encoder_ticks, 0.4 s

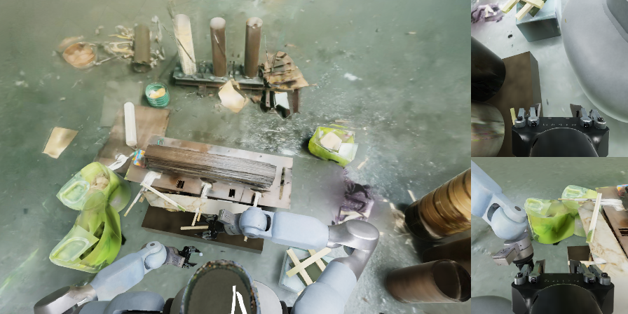R joints 1 51 -55 121 66 -41 1, 317 141 621, 8 74 -67, 98 -17 -6, 44. L joints 59 -28 20 -106 19 2 35, 245 168 343, 11 -48 -87, -92 29 -27, 56. Camera 31 -25 1736, 49 1 -87, 2 -100 0
2063,2626,1421,3421,2800,1582,2055,44,2724,1729,2275,847,2259,2072,2447,56

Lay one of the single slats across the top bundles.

2177,2846,1369,3238,3006,1574,2258,43,2724,1729,2275,847,2259,2072,2447,56
